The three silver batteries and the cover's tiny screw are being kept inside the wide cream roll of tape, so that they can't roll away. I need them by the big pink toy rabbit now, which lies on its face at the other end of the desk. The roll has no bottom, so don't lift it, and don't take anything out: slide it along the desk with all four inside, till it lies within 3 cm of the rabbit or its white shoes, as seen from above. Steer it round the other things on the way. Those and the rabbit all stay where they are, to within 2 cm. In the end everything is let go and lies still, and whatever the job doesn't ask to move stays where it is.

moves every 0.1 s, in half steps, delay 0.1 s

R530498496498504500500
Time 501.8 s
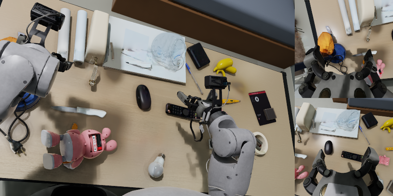C560 R617666327490558581599501512121e626658204 L495662334509582557598504480121e444632238

R559498491494508501500
R558498494494508499500
R558496496496506499500
R568498492494506499500
R581498490494510499500
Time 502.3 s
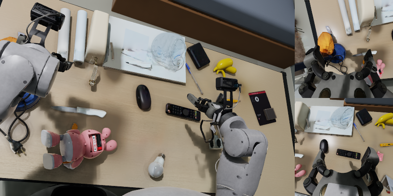C560 R629666325493562578600502507121e629658204 L495662334509582557598504480121e444632238

R554496494496508499500
R554498494496506499500
R564498493494508499500e539488502
R579498490494510499500e549486503
R554498494496506499500
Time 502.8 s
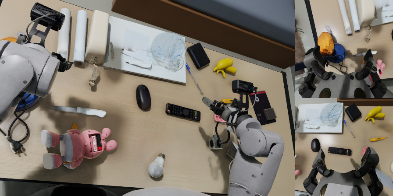C560 R644666323498566575600503500121e635656205 L495662334509582557598504480121e444632238

R556500494494506499500
R564502493494508499500
R579500490493510497500e546480499
R551500492496506499500e544480496
R557500492493506497500
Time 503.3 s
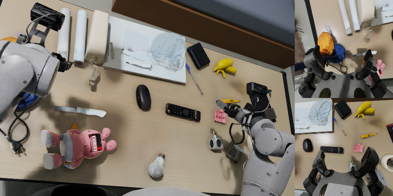C560 R659666321503569572600502494121e643653206 L495662334509582557598504480121e444632238

R565504490492508499500
R579502490494510499500
R552500494496506501500e539476492
R551502492496506501489e545472491
R567508488492506497489
